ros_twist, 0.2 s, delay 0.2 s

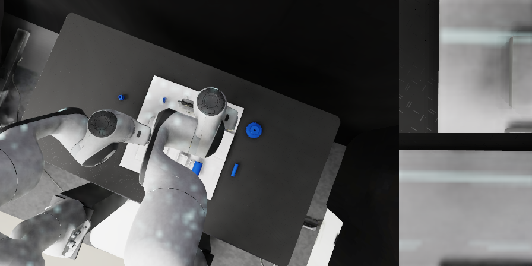R 547 -123 93, -1 0 -100, 0 -100 0, 55. L 407 117 58, 0 1 -100, 1 -100 -1, 11. Camera 448 -132 910, 4 2 -100, 35 -94 0

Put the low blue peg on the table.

right_twist: {linear: {x: -0.011, y: 0.142, z: 0.002}, angular: {x: -0.02, y: 0.01, z: -0.01}}
right_gripper: {position: 0.041}
left_twist: {linear: {x: -0.082, y: 0.113, z: -0.006}, angular: {x: 0.00, y: 0.00, z: 0.00}}
left_gripper: {position: 0.000}
